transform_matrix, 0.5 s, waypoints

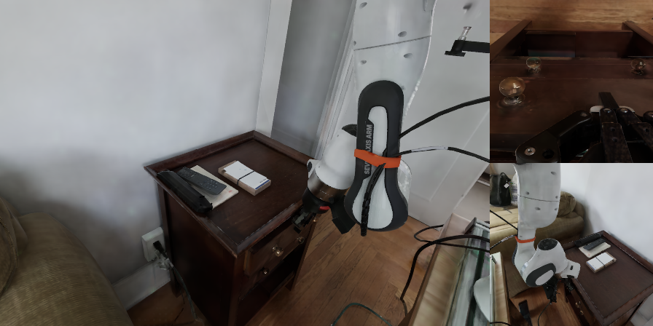R 402 -34 -57, 19 0 -98, -2 100 0, 1. Camera 190 447 450, 59 -62 -52, -69 -72 9
matrix: -0.981 -0.016 0.194 0.402 -0.016 1.000 -0.001 -0.034 -0.194 -0.004 -0.981 -0.057; gripper: 0.001

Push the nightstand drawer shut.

matrix: -0.989 -0.017 0.147 0.384 -0.017 1.000 0.004 -0.035 -0.147 0.001 -0.989 -0.049; gripper: 0.041
